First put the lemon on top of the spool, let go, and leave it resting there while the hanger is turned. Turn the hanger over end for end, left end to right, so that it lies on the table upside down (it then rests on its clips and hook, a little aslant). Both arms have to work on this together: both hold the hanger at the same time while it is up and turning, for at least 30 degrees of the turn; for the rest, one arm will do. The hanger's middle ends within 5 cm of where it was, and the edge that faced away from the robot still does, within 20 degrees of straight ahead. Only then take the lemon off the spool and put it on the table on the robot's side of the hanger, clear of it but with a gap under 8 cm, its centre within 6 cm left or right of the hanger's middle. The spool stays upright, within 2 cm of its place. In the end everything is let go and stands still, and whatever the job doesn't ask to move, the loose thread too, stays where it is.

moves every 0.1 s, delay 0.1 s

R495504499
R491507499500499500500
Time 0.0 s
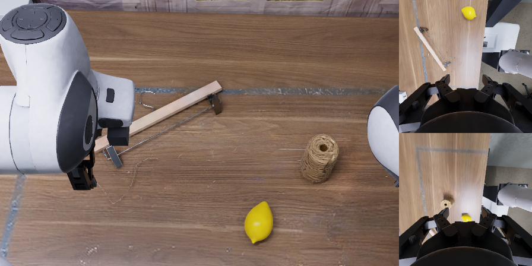C561 R580682337502600499505498400085e582597219 L455681337500600499500499400085e456597219

R479516497500493500500
R469525495500488501500
R461533493500481501500
R459537493499476502500
R459537493499473502500
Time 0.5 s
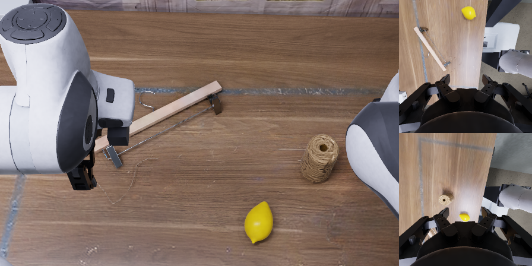C561 R573687336504600500517499401085e583597220 L455681337500600499500499400085e456597219

R460537494498472502500
R461537494498472502500
R461537494498472502500
R461538495497472502500
R461538494497471502500
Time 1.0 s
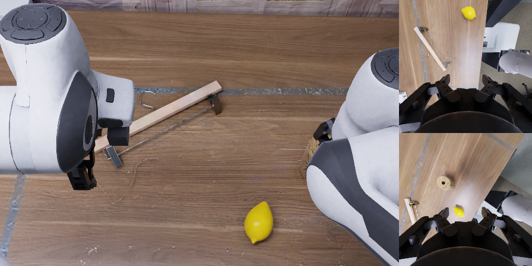C561 R559698335503600501549500413085e587595224 L455681337500600499500499400085e456597219

R461539494497471502500
R462540494497471502500
R463541494498472502500
R464541494498472502500
R465543494497472501500
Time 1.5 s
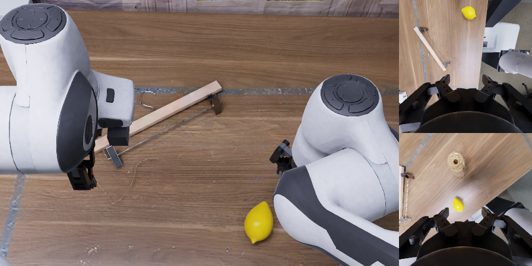C561 R546709334502600502577500436085e587592235 L455681337500600499500499400085e456597219

R466544493497472501500
R471546494497477501500
R477545495497484501500
R483542496497489501500
R487537497498493501500
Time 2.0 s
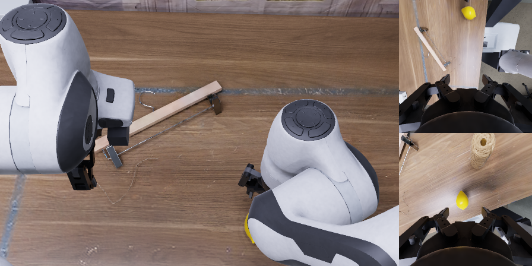C561 R535722333501600502592500461085e582589249 L455681337500600499500499400085e456597219

R489531497498494501500
R491523497498496501500
R493519497498497501500
R495516498
R495516499
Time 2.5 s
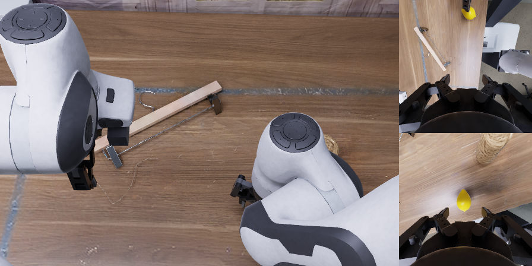C561 R533731332501600501594499465085e577589258 L455681337500600499500499400085e456597219

R496516499
R496517499
R496518498
R497515498
R497512498
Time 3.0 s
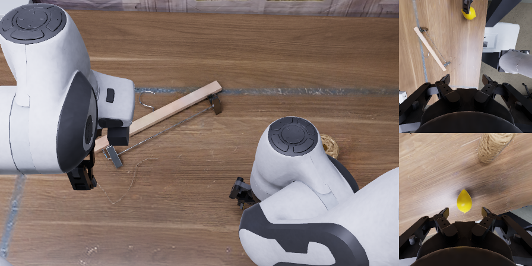C561 R532734332500600501594500466085e575589262 L455681337500600499500499400085e456597219

R497509499
R497507499
R497507499
R497506499
R498505499
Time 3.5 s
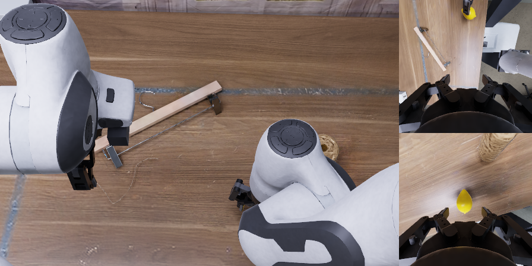C561 R532736332500600500594500466085e574590263 L455681337500600499500499400085e456597219

R498503500
hold
R499499501
R499498501
hold
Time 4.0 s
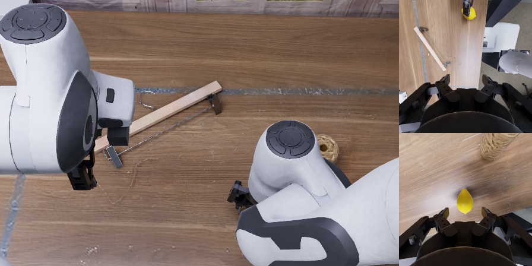C561 R531737332500600499594500467085e573590265 L455681337500600499500499400085e456597219

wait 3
R500505501
R500510503
R500521503500499499500
R500529504
R500533504
R500527504
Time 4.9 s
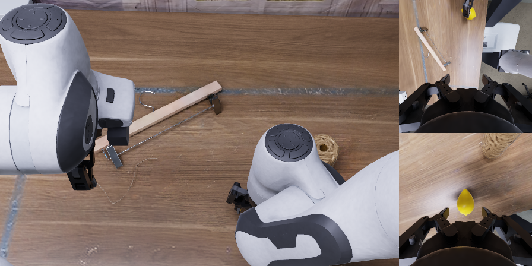C561 R531741332499600500594500467085e571591269 L455681337500600499500499400085e456597219

R501523505
R501519505
R502516506
R502514505
R503513505
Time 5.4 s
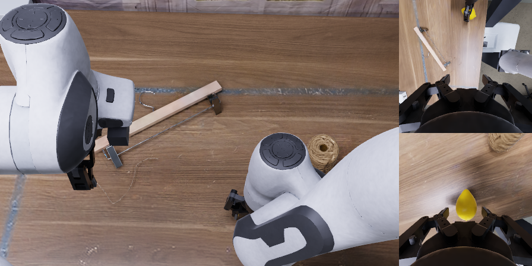C561 R530749332500600499595500469085e567593278 L455681337500600499500499400085e456597219

R503510505
R503510504
R503510503
R503509503
R503507503
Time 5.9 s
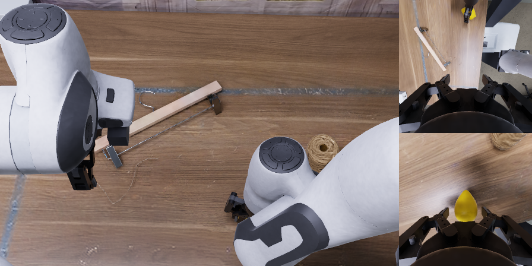C561 R531752332500600499595500469085e565595281 L455681337500600499500499400085e456597219

R503505503
R502503503
R502502504
R502501504
R502501504
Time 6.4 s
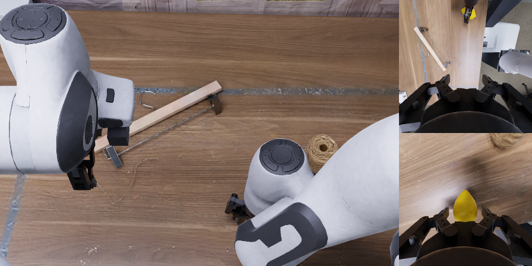C561 R531753332500600499595499469085e564595283 L455681337500600499500499400085e456597219

R501501503
R501501502
hold
hold
hold
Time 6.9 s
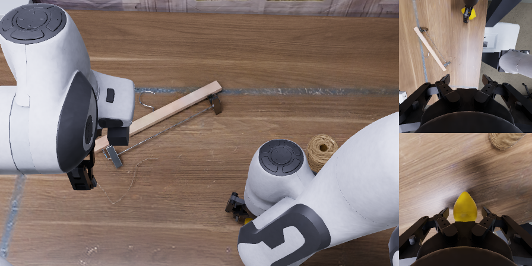C561 R531753332501600500595499468085e564596283 L455681337500600499500499400085e456597219

hold
hold
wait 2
R500500499500499500460
R500500499500499500460
R500500499500499500460
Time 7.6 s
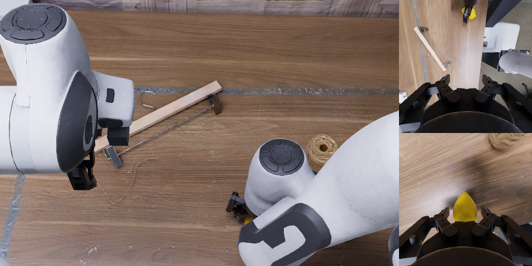C561 R532753333501600500595499468076e565596283 L455681337500600499500499400085e456597219

R500500499500499500460
R500500499500499500460
R500500499500500501460
R500500499500500501460
R500500499500500500460
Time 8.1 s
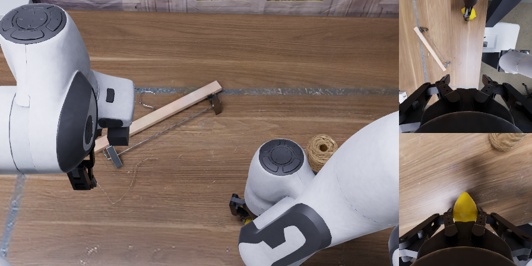C561 R532753333500600500595499468053e565596283 L455681337500600499500499400085e456597219

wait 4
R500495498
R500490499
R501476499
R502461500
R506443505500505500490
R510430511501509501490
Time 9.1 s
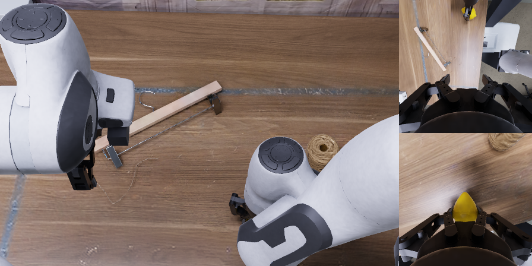C561 R531751333501600499594499467053e566595280 L455681337500600499500499400085e456597219

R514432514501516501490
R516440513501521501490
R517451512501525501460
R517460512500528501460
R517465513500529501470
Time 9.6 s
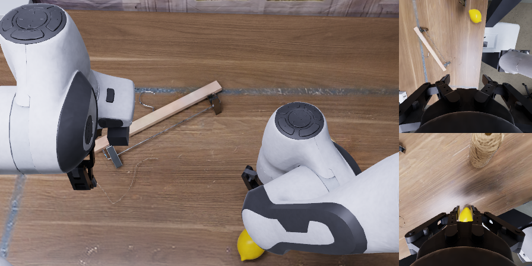C561 R536732338501600500586499449023e575590264 L455681337500600499500499400085e456597219

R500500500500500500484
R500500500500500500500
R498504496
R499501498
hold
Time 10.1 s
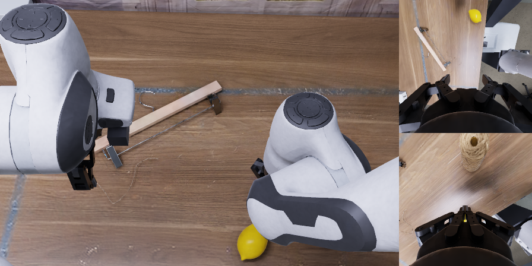C561 R538730340501600500581499441001e576589262 L455681337500600499500499400085e456597219

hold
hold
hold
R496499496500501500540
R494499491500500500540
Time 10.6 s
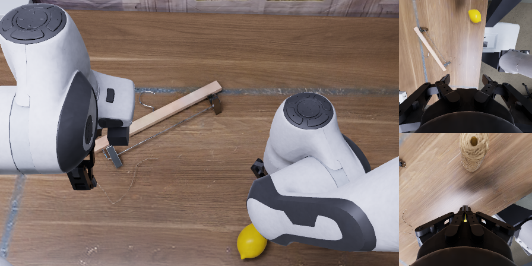C561 R538730340501600500581499441002e576589262 L455681337500600499500499400085e456597219

R486499478500499500540
R481500467500497501540
R483499470500498501540
R484500469501498501540
R488499471501498501536
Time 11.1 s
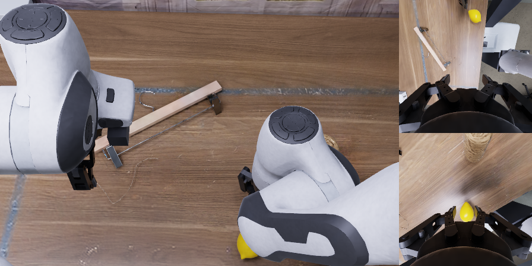C561 R533732333501600499583498444055e575589261 L455681337500600499500499400085e456597219

R489499472501498502525
R490498474501499502513
R492497478
R495496483
R497497488502501501500
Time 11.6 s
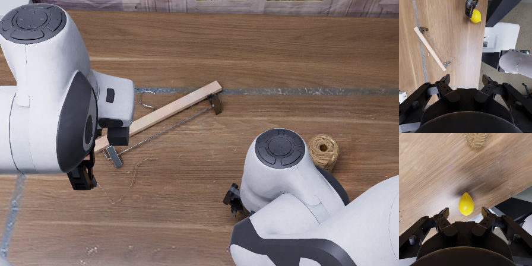C561 R528735326501600499585498447085e574589260 L455681337500600499500499400085e456597219

R499499491
R500501493
R500503494
R500505495
R500504495
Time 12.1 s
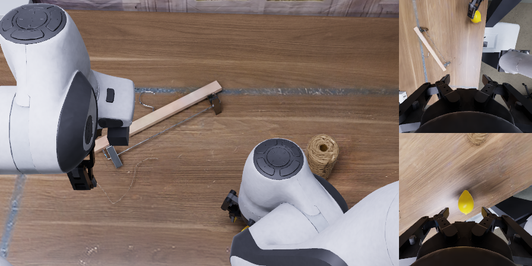C561 R527736324501600500585499447085e574589260 L455681337500600499500499400085e456597219

R500503496
R499503497
R499502498
R499502498
R499502498
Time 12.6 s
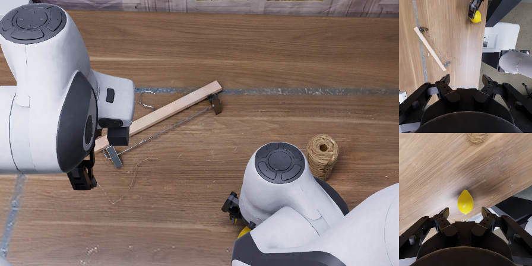C561 R527736323500600501585500447085e574589260 L455681337500600499500499400085e456597219

R499501498
hold
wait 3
R499505501
R498510503
R499522503499499500500
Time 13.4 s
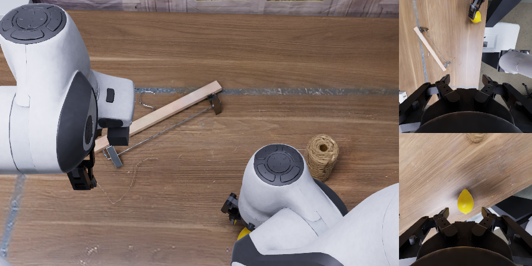C561 R527737323500600501584500446085e573589261 L455681337500600499500499400085e456597219

R500529502
R501532502
R501525503
R502521505
R501516507
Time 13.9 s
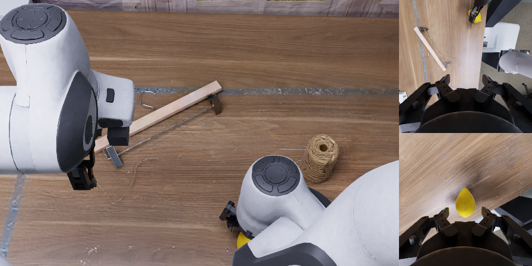C561 R527746321500600500585500447085e568591270 L455681337500600499500499400085e456597219

R501513509
R501512510
R501511510
R501509510
R502509509
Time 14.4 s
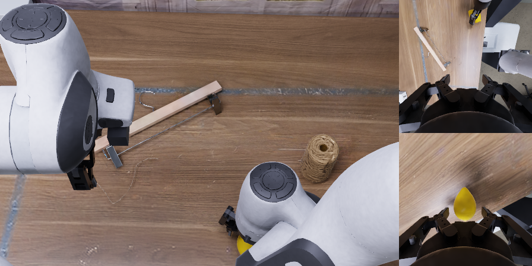C561 R527751321500600500585500447085e566593276 L455681337500600499500499400085e456597219

R503509508
R503508508
R502506508
R501504508
R500502508
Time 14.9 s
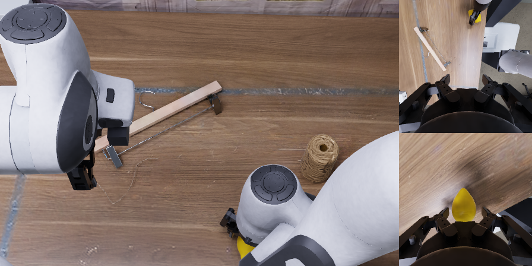C561 R527753321500600499584500446085e564594279 L455681337500600499500499400085e456597219

R500500508
R500500508
R500500508
R500500507
R501501505
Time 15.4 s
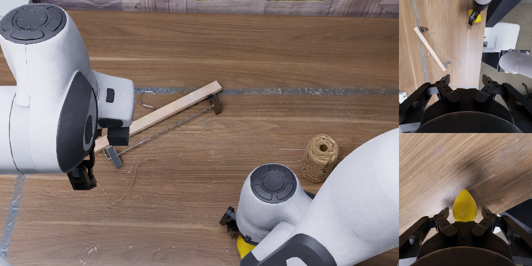C561 R527753322500600500585500447085e564595280 L455681337500600499500499400085e456597219

R501501502
hold
hold
hold
hold
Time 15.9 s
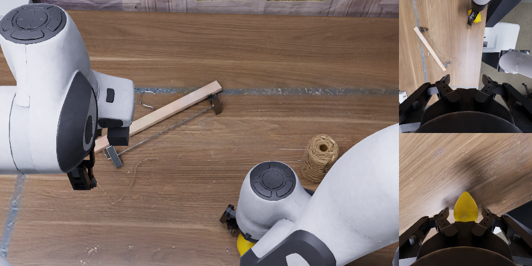C561 R527754323500600500585500447085e564595281 L455681337500600499500499400085e456597219

hold
hold
hold
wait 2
R500498500500500501460
R500498499500500501460
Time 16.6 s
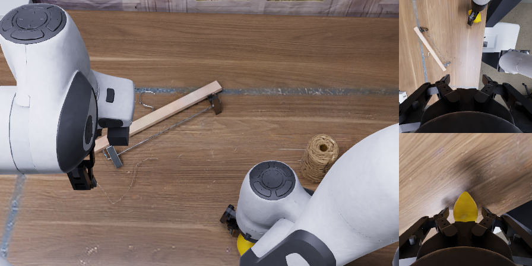C561 R527754323500600500585499447084e564595281 L455681337500600499500499400085e456597219

R500498500500500501460
R500498500500500501460
R500499500500500500460
R500499500500500500460
R500499500500500500460
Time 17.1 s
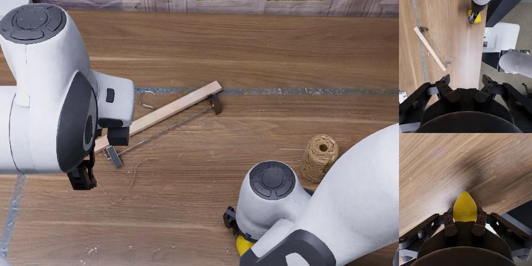C561 R527754323500600499585499447053e564595281 L455681337500600499500499400085e456597219

R500499500500500500460
hold
hold
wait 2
R500494500
R500489500
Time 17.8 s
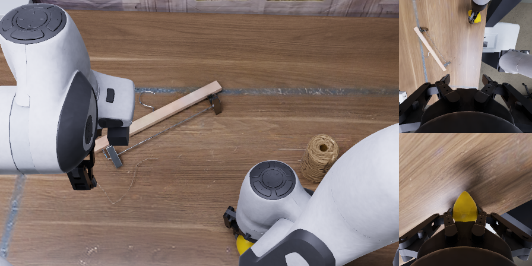C561 R527754323500600499585500447053e564595280 L455681337500600499500499400085e456597219

R501475501
R503462502
R509447510501502500490
R515435516502505500490
R521438521503513500490
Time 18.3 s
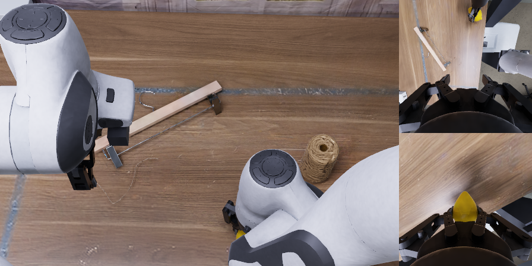C561 R527745324500600497584498446053e568592271 L455681337500600499500499400085e456597219

R523444523503519500490
R526456524502524500490
R527465525501527500490
R527472528500529500490
R527476530500529500490
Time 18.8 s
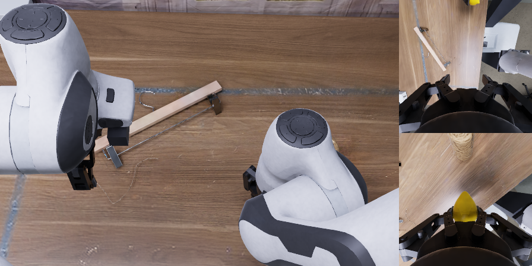C561 R535726332500600499570500429053e577589253 L455681337500600499500499400085e456597219

R528479532500530499490
R529481534500530499490
R530483535500529499490
R531485536500529499490
R532489537500529498490
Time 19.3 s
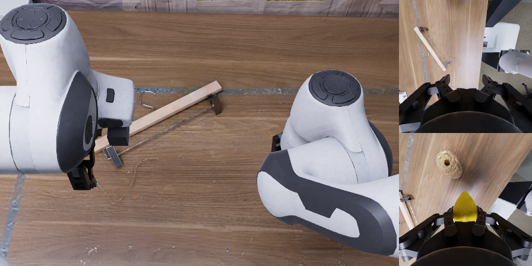C561 R544718343498600499542500409053e578589251 L455681337500600499500499400085e456597219

R533492537500529498490
R534498540499527497490
R536504542499526497490
R530508537498520497490
R529516537498514497490
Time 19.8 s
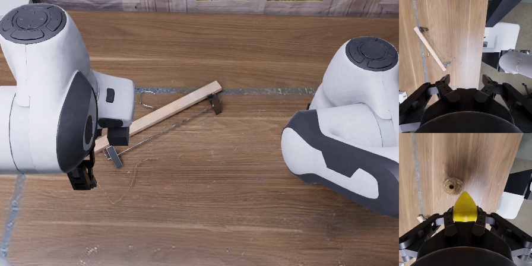C561 R555713354497600501511502401053e579589254 L455681337500600499500499400085e456597219

R527521535498508496490
R526523534498506496490
R522522530499504496490
R517524525500503497490
R513525520500502497490
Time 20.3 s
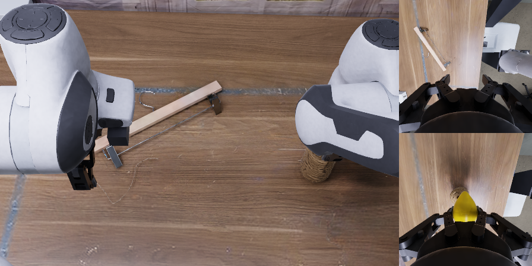C561 R563716362497600500503500400053e578589264 L455681337500600499500499400085e456597219

R511525516500501497490
R511523513500501497490
R511521513501501497490
R511518512501501497490
R510518511501501497490
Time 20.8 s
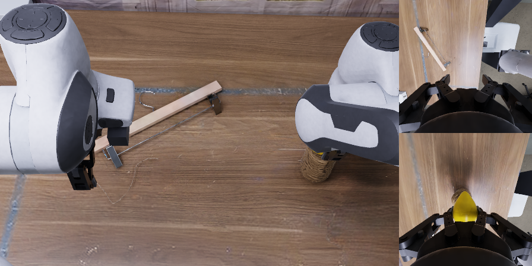C561 R564721365497600499502499400053e578590270 L455681337500600499500499400085e456597219

R509518510
R509518510
R509516510
R509514509
R509512509
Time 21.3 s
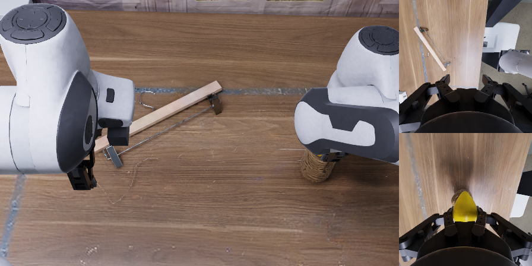C561 R564724365497600499502499400053e578591272 L455681337500600499500499400085e456597219

R509510509
R509510509
R509510509
R507509508
R504507506
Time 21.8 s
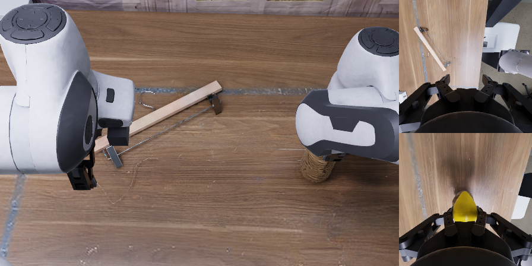C561 R566725366499600500502500400053e578591274 L455681337500600499500499400085e456597219

R501504503
hold
R499498500
R499497499
R499497498
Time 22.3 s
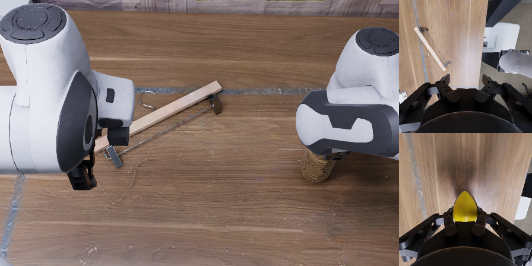C561 R567728368500600499501499400053e578592277 L455681337500600499500499400085e456597219

R499498498
R499498497
R499498497
R499498497
R499498497
R499498497
R499498497500500500533 L495500502500500498500
R499498497500500500533 L489500503500500497500
R499491497500500500533 L484500507500500490500
R500483497500500500525 L479500510501500484500
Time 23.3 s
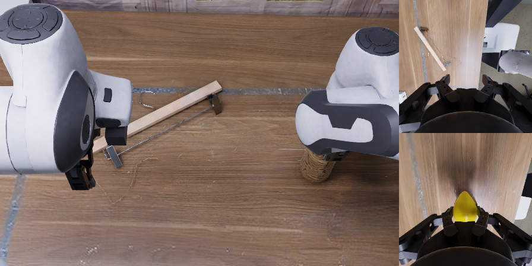C561 R567727368500600500501500400066e578592276 L454681337502600499501499400085e455597219

R493472500500500500514 L481500514501500480500
R485463503 L483501516501500478500
R482464505 L488501516500500481500
R472472510499499500500 L492502517499501483487
R465482514 L495501516499501483487
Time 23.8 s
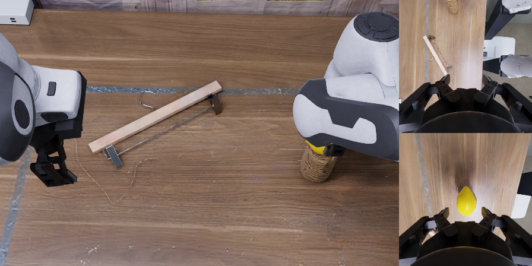C561 R563718369500600501501501400085e578590271 L447680339524597501501501400085e452596222

R458491517498498500500 L496501516499501483488
R465497515 L497500513498501486500
R464503519498496498481 L496500513499501486488
R463508522498493496481 L497499514499502485487
R458510525498492495482 L496499515499502483487
